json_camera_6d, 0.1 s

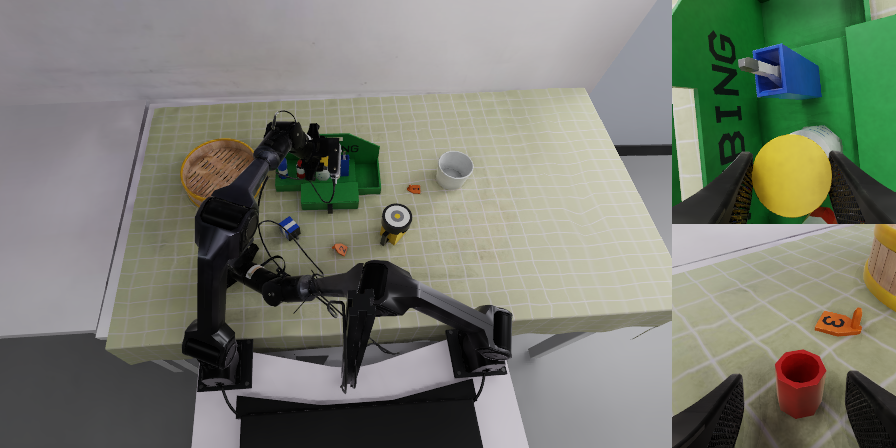R -302 87 1051, -79 -29 54, 55 -73 41, 55. L -34 -174 1094, 35 10 93, -8 99 -7, 40. Camera 991, 0 -48 -88
{"right": {"position": [-0.302, 0.087, 1.051], "rotation": [-0.279, -0.621, -0.733, 0.550, -0.729, 0.408], "gripper": 0.055}, "left": {"position": [-0.034, -0.174, 1.094], "rotation": [0.933, 0.047, -0.357, -0.078, 0.994, -0.072], "gripper": 0.040}}

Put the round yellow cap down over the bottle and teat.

{"right": {"position": [-0.308, 0.080, 1.058], "rotation": [-0.286, -0.622, -0.729, 0.550, -0.729, 0.407], "gripper": 0.055}, "left": {"position": [-0.038, -0.179, 1.095], "rotation": [0.935, 0.054, -0.351, -0.086, 0.993, -0.077], "gripper": 0.000}}
